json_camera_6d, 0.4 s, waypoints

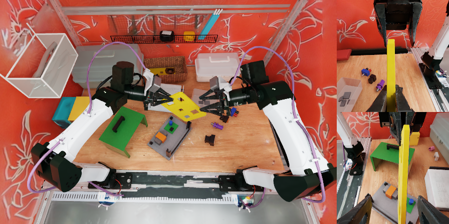R 124 -31 605, -91 16 38, 6 -86 51, 49. L 7 -50 618, 98 16 9, -9 85 -53, 7. Camera 845, -2 -51 -86
{"right": {"position": [0.124, -0.031, 0.605], "rotation": [-0.408, -0.490, -0.770, 0.065, -0.857, 0.511], "gripper": 0.049}, "left": {"position": [0.007, -0.050, 0.618], "rotation": [0.162, -0.510, -0.845, -0.086, 0.846, -0.527], "gripper": 0.007}}

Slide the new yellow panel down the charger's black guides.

{"right": {"position": [0.061, -0.030, 0.647], "rotation": [-0.416, -0.517, -0.748, 0.124, -0.847, 0.517], "gripper": 0.050}, "left": {"position": [0.007, -0.050, 0.618], "rotation": [0.162, -0.510, -0.845, -0.086, 0.846, -0.527], "gripper": 0.000}}
